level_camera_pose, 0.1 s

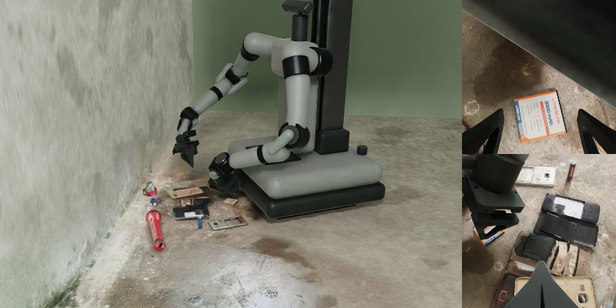R -155 738 1897, 34 62 -71, -90 1 -43, 0. L -3 834 1852, 36 80 49, 81 0 -59, 67. Camera 882, 0 34 94, 100 0 0
R461684724534562429410501457000 L499709713536580549581500441067

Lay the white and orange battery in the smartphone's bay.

L499714714536580549581500441066
